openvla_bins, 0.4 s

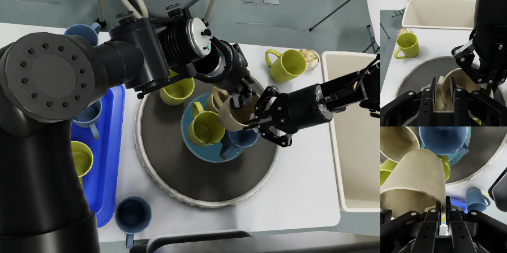R 130 -3 679, -69 25 68, 22 97 -13, 8. L 130 -86 670, 52 16 84, 6 97 -23, 25. Camera 874, 24 -21 -95

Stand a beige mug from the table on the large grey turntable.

128 128 128 128 128 128 0 125 131 141 128 128 128 0
